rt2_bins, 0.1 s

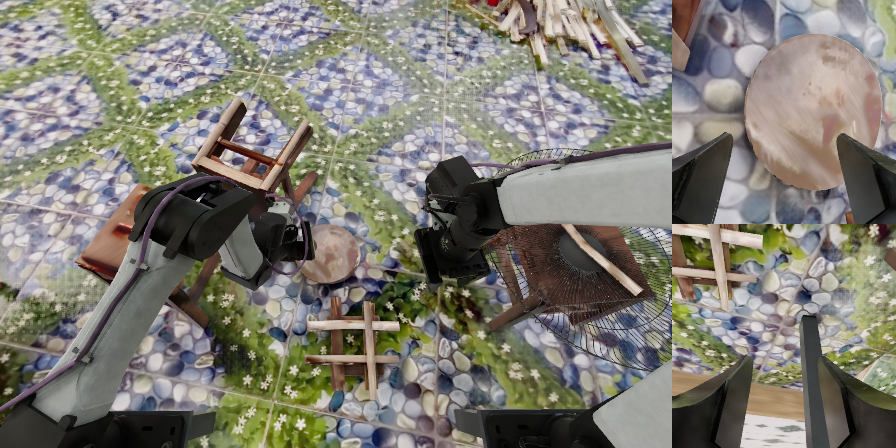R 244 -208 313, 2 1 -100, 15 -99 0, 53. L 422 100 99, 69 -31 -65, -15 -94 29, 86. Camera 67 1 875, 47 0 -88, 0 -100 0

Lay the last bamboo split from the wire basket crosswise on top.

0 132 116 134 128 127 130 100 128 128 128 128 128 128 0
